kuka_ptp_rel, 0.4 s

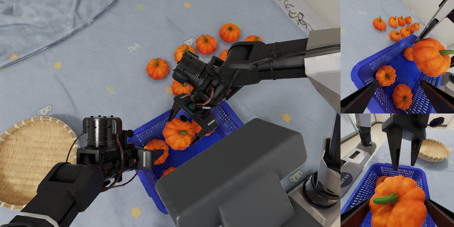R joints 34 103 -85 41 22 -66, 303 -72 190, -9 56 -83, 99 16 0, 78. L joints -39 104 -78 23 -13 2, 312 28 169, 6 -58 -81, -65 -64 41, 70. Camera 176 46 747, 31 -20 -93, -54 -84 0

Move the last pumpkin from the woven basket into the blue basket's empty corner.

R: PTP_REL {A1 -0.96, A2 -2.62, A3 3.44, A4 1.35, A5 -1.03, A6 -3.33}
R: GRIP(36.7)
L: PTP_REL {A1 4.07, A2 0.82, A3 0.89, A4 1.39, A5 -2.62, A6 -11.35}
L: GRIP(61.5)
